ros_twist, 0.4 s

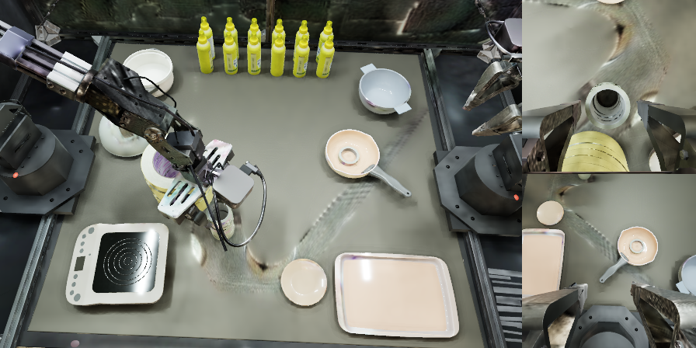R -3 -323 267, -2 51 -86, 100 4 0, 43. L -107 80 105, -19 -31 -93, -87 49 1, 54. Camera -368 2 730, 48 0 -88, 4 -100 2

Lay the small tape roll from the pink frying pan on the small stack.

right_twist: {linear: {x: 0.000, y: 0.000, z: 0.000}, angular: {x: 0.00, y: 0.00, z: 0.00}}
right_gripper: {position: 0.044}
left_twist: {linear: {x: 0.076, y: -0.082, z: 0.060}, angular: {x: 0.11, y: -0.01, z: 0.25}}
left_gripper: {position: 0.055}
